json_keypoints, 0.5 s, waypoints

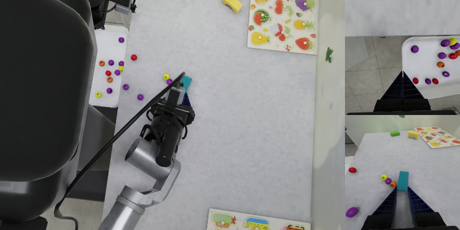R 227 151 16, 14 81 -58, 99 -16 1, 30. L -48 354 -25, 9 -13 -99, 1 -99 13, 2. Camera 230 -78 923, -2 17 -98, 99 12 0
{"right": {"points": [210.6, 54.0, 85.6, 202.4, 154.7, 16.3, 251.6, 146.6, 16.6]}, "left": {"points": [-58.3, 369.2, 93.1, -48.0, 343.2, -24.1, -48.1, 365.2, -26.9]}}

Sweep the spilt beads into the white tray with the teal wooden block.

{"right": {"points": [161.5, 80.6, 85.5, 161.8, 179.2, 16.4, 181.7, 177.1, 16.4]}, "left": {"points": [-58.4, 369.2, 93.1, -47.9, 344.3, -24.3, -48.0, 364.2, -26.8]}}
